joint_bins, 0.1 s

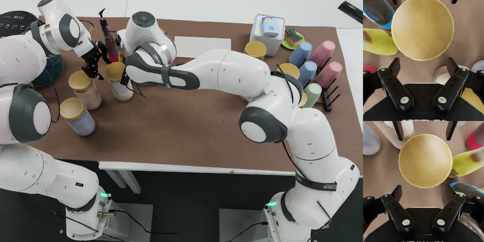R joints 45 39 12 -72 0 127 -24, 455 266 155, 6 32 -95, 98 -20 -1, 83. L joints -16 -8 14 -131 -19 117 113, 476 362 153, -7 -32 -95, -98 20 0, 82. Camera -196 18 1077, 44 2 -90, 5 -100 0

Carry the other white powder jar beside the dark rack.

129 132 128 132 127 127 129 240 127 129 127 126 127 131 127 239
